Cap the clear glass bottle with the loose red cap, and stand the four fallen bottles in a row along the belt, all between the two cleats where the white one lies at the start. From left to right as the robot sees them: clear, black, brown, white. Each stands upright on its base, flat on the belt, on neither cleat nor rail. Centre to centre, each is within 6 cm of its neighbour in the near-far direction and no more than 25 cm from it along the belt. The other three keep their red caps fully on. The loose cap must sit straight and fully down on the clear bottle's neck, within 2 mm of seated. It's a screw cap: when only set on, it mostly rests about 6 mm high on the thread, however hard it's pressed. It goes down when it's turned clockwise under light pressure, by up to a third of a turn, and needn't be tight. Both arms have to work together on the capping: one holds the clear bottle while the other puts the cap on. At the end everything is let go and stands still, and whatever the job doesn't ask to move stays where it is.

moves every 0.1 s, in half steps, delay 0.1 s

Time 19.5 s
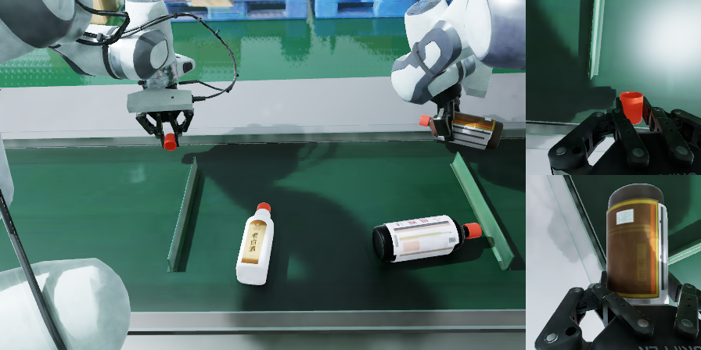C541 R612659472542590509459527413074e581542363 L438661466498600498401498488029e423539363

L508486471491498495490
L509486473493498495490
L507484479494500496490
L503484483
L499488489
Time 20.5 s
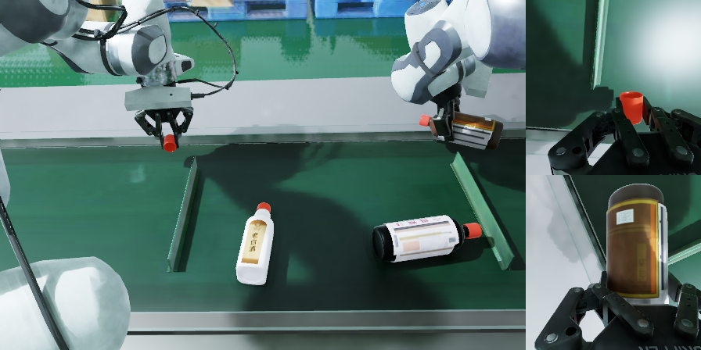C541 R612659472542590509459527413074e581542363 L438659461500600494401500488029e423537361

L503502505
L503502505
L503502505
L500502504
L500502504
L500502504
L500502504
L500502504
L500502504
L500502504
L500502504
R498480501499498503490 L506498490502498499490
R496460502500496504490 L513496476502496499490
R483422515504480522490 L526488440500492500490
R468386525508464539490 L536480405500488500490
R455360531511452555490 L541472375501484502490
R454344534513446563490 L543466356500482504490
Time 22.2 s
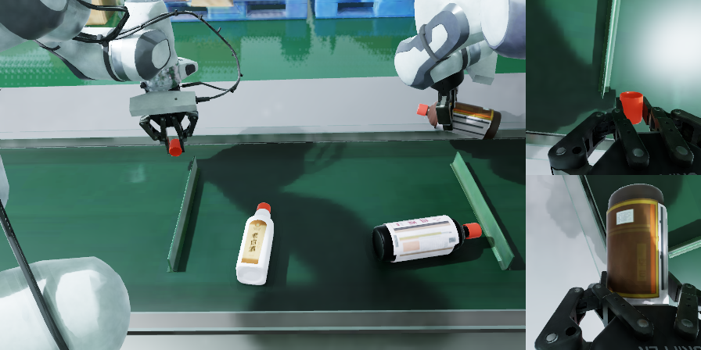C541 R609651476531594513466524409074e585539360 L443660457503600494401502486029e424534359

R443360516511444568490 L540468345501480506490
R435382503507446570490 L538474341501480506490
R414424475501450571490 L536480342501480506490
R399456458498454572490 L535484345501480506490
R383490433494458574490 L534486347503478505490
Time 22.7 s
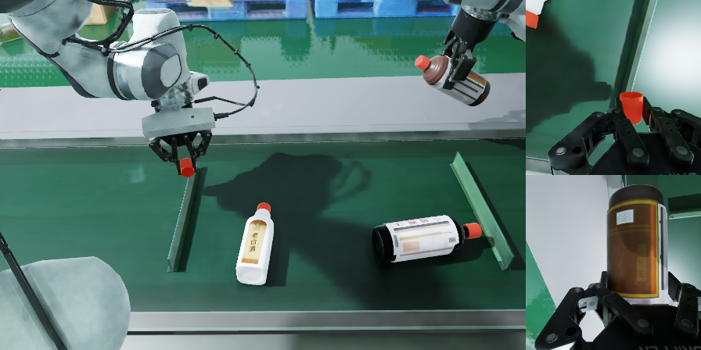C541 R598627478481596519490518402074e600529352 L453658434504600494403502478029e429522346

R373512413490464576490 L536486351503478505490
R369526400488468575490 L536486351504480507490
R367536391484470577490 L537486353504480507490
R369538391480472577490 L534494356504480507490
R369538392478476578490 L533504362504480507490
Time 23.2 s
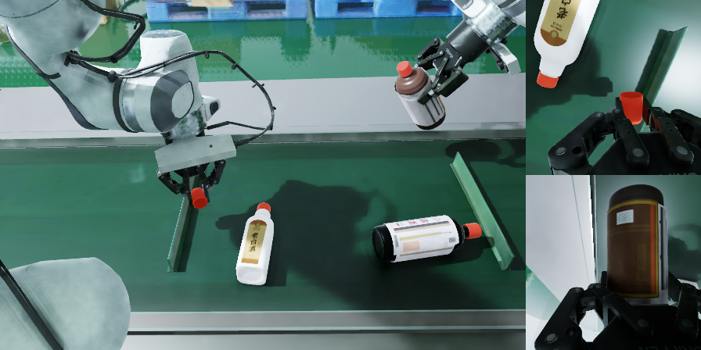C541 R575627460437577501510509401074e609530350 L463658409505600493405503468029e436513332

R373540400475478577490 L522528385504482509490
R375544403474482575490 L514550411504486507490
R400564428478488560490 L505560442504490505490
R426580454483494546490 L498564468503494505490
R456572479488500530490 L495556485502496504490
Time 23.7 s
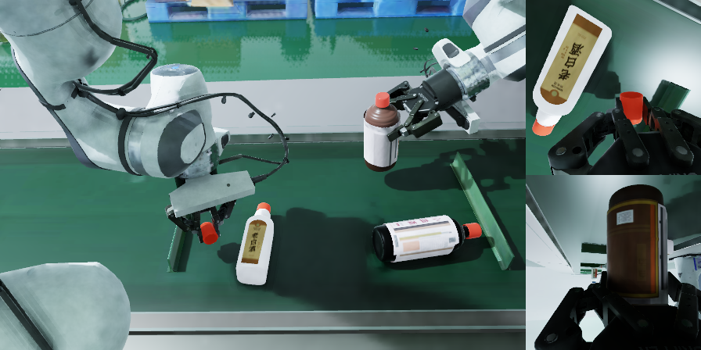C541 R554637440413545478525501403074e616539355 L468664392504600494408501461029e440511326

R474556497492504520490 L496548493
R485534510495506513490 L498538496
R490520516498506510490 L500530500
R491516513499506507490 L501522502
R492518511498506505490 L502518504
